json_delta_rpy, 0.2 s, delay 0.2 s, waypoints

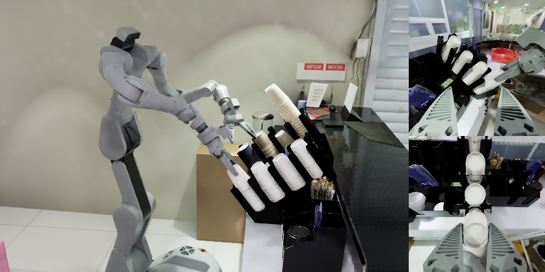R 444 -91 242, 62 13 -78, 23 -97 2, 67. L 422 100 321, 60 -63 -50, -73 -69 -1, 119. Base. Camera 931 -1700 1018, -35 87 -34, 93 37 0

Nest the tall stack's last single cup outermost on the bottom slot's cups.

{"right": {"position": {"x": 24.8, "y": 5.9, "z": -31.7}, "rotation": {"roll": 0.9, "pitch": 0.0, "yaw": -0.3}}, "left": {"position": {"x": -0.2, "y": -0.2, "z": -0.5}, "rotation": {"roll": 0.4, "pitch": -0.1, "yaw": 0.2}, "grip": 1.00}, "base": {"forward": -0.1, "left": -0.1, "turn_left": 0.0}}
